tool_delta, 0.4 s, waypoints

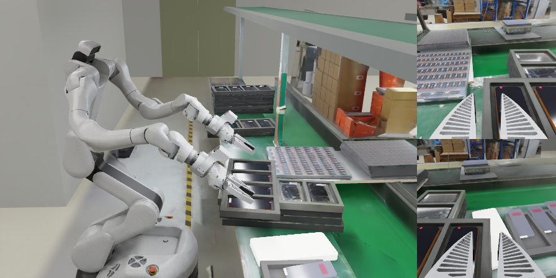R 148 667 1227, 82 56 -10, -12 1 -99, 47. L 203 672 1693, 82 56 -10, -12 0 -99, 48. Base. Camera 878, 0 34 94, 100 0 0

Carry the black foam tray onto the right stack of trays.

R508500470499507499526 L511501470499508500526 B500500500
